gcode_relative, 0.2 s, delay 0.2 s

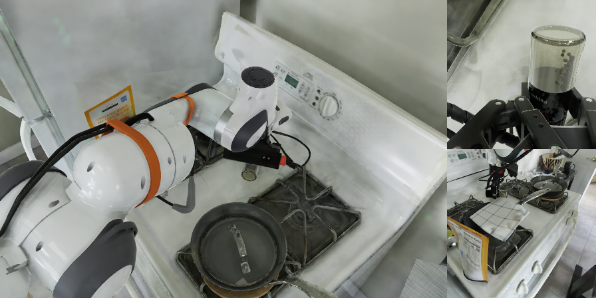R 772 129 34, 16 11 -98, -56 83 0, 43. Camera 288 -301 791, 44 51 -74, 76 -65 0

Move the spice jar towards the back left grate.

G91 G1 X-11.9 Y1.2 Z-1.4 A-0.1 B0.0 C8.2 S2.4
